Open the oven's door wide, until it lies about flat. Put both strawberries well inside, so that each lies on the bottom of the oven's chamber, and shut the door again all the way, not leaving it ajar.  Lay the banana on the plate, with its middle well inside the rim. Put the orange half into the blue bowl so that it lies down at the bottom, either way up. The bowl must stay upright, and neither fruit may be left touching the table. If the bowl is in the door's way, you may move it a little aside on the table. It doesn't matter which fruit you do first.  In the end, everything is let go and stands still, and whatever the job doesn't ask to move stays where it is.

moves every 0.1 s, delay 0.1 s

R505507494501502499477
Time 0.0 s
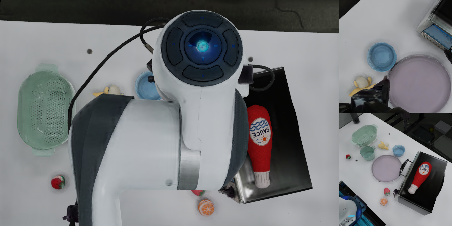C587 R512660268505600502574498432084e507576145

R510515488501505499477
R521529476503509498460
R527536470504511497460
R532544463506521493460
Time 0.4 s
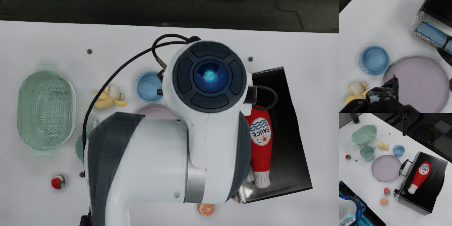C587 R518668261507600503567498426059e507575139

R532546462507530491460
R531546462506528490460
R531545464505524492463
R528537470503515494472
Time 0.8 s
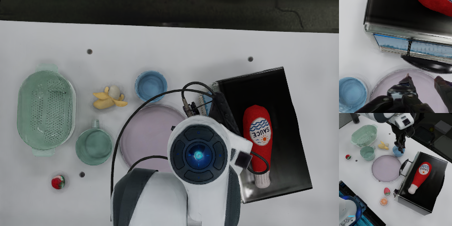C587 R531687246520598505533498406024e506574126

R524532474502508496481
R516521482502504498490
R512514488501503499500
R505505495
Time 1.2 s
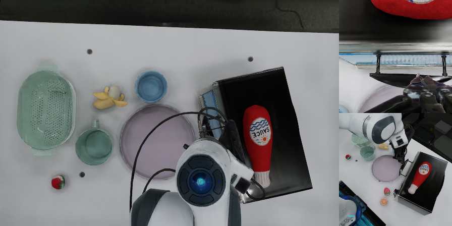C587 R539699236525597504522499402000e505574123

R502501499
hold
hold
R505509501
R510519502
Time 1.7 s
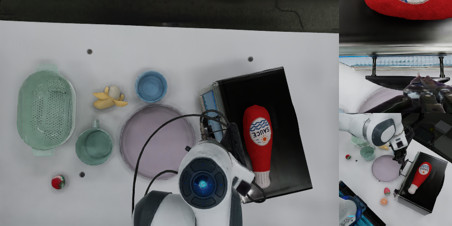C587 R540700235525597504521499402000e506574123

R514532504
R515537505
R510531504
R506523502
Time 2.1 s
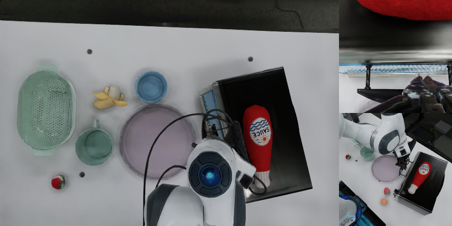C587 R545713236525597504521499402000e508574131

R490509498502500495500
R478503495503500492500
R463506492503500487500
R460511490503500485500
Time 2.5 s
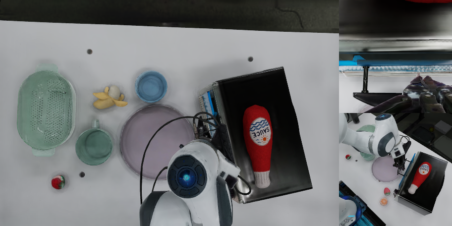C587 R540718235532594506521499402000e507574135

R461521491504500482500
R464526493505501483500
R471532495504501483500
R474535498504501483500
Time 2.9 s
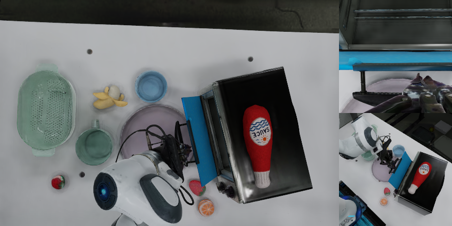C587 R524726231554584511521499402000e503576141

R481535500504500484500
R486535501504500485500
R494531502504500487500
R496530503503500487500
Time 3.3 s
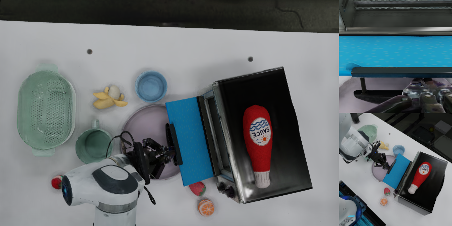C587 R516741229570570514521499402000e499585163

R497523502502500491500
R499516503502501493500
R500504503502500497500e460505492
R498500501e476501492
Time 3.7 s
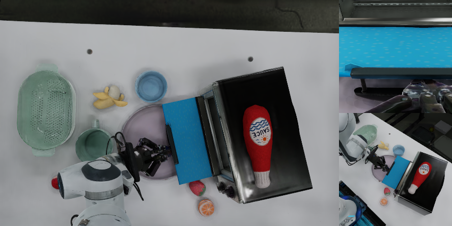C587 R515750229578561515520499402000e490594175

hold
R504501500
hold
hold
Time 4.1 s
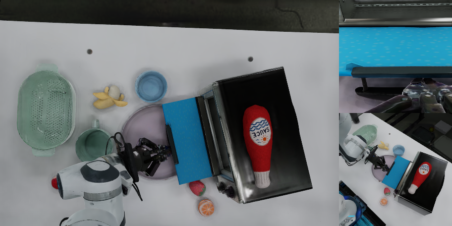C587 R515750229578560516520499402000e483594173

hold
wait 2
R491496498
R481493496
R467481492499500500514
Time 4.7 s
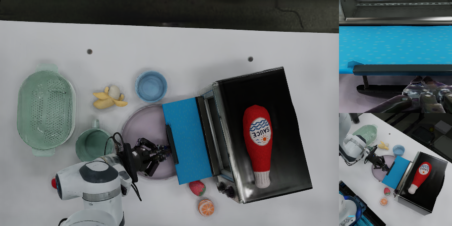C587 R513750229578560516521500402000e483594172

R461473490
R451474485498498505535
R445481481498495509526e498481467
R442486477497494510540e499483468
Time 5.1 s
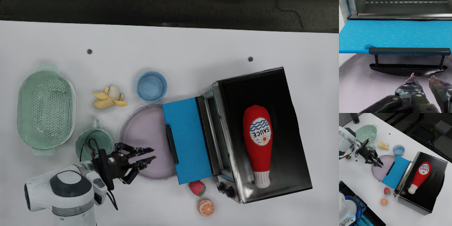C587 R494741225575564517523499403017e481589164

R442487477497494510540
R440492479496495510540
R441495480496495510540
R439499480496495509539
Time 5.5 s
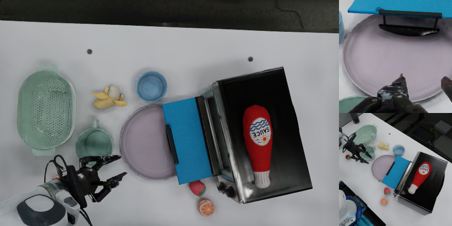C587 R469737217562575521532499405049e481584153

R438501479496495509530
R439505480496495508522
R439507481496495508514
R438509480496495508505
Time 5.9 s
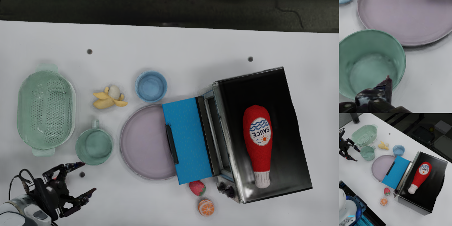C587 R443737209550584521540499408081e478584151

R439508480496496507500
R445508482496497506500
R449509483497497505500e478512502
R463511488498497504500e482510500
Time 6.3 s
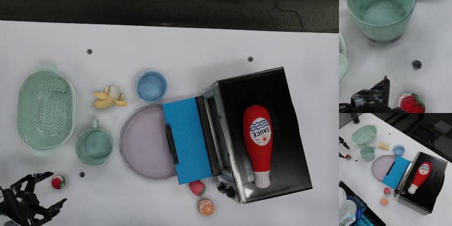C587 R418741201540589520546499411084e471588153

R472512490498498503500
R489516498
R498517504
R502511503
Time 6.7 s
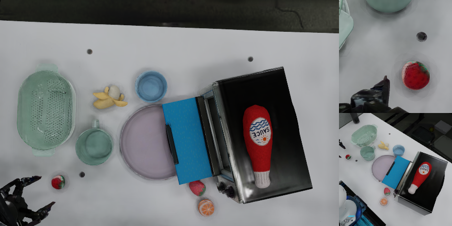C587 R409746198537591519547499412084e465592154

R499503501
R499498500
hold
hold
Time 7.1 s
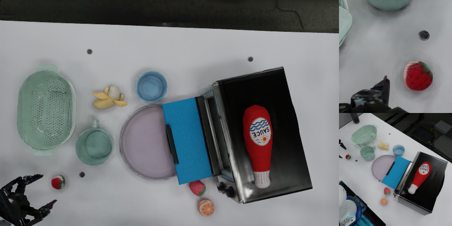C587 R409748198536591519548499412084e464593156

hold
R502506502
R503512505
R505521508
R506525508
R505520506
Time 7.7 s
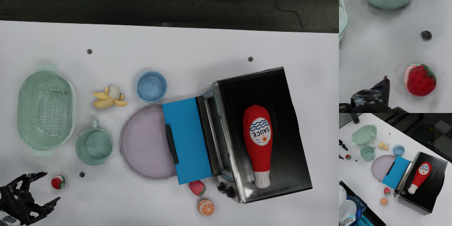C587 R412753200537591518547499412084e463595157

R503514504e492505498
R500505502500499501460e494501493
R499502499500499501460
R500499499500500500460
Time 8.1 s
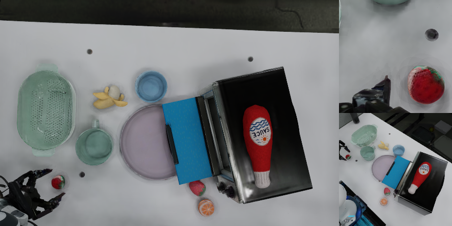C587 R413758201536591519548499412077e460597158

R501499502500500500460
R500500501500500500460
R500500500500500500460
R500500500500500500460
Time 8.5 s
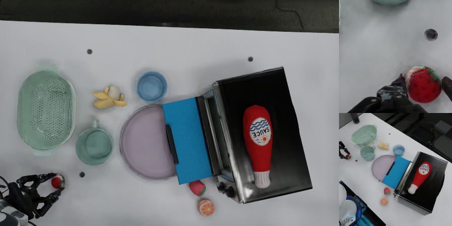C587 R413758201536591519548499412042e460597157

R500500500500500500463
R500500500500500500463
R496490499500500500463
R493480497
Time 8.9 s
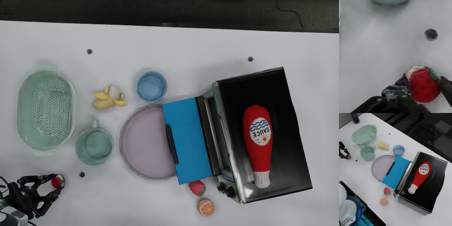C587 R413758201536591519548499412038e461596157

R501468498500501499490
R511464501500502497490
R531463508501504495490
R543463513502505494490
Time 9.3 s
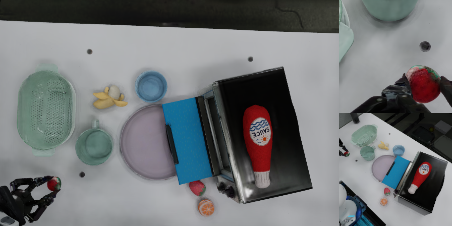C587 R415745202539590519546499411038e466591153

R552462516503505493490
R552461517503504493490
R553462517503505493490
R554465518503505493490
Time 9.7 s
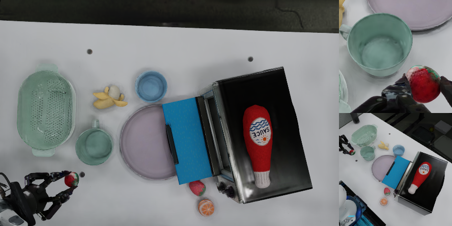C587 R436729208550584520539499408038e477583147

R558472520503505492490
R559476521503504492490
R561484521503504494490
R562488522502503496490
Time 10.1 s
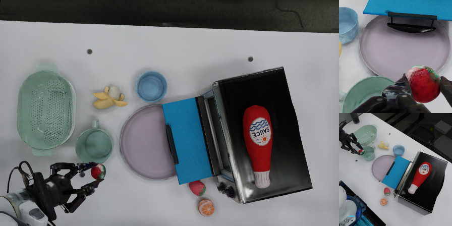C587 R460717216560577519532499405038e486578142

R563495522501502496490
R562499523501502496490
R562504524501502496490
R562506524502502496490
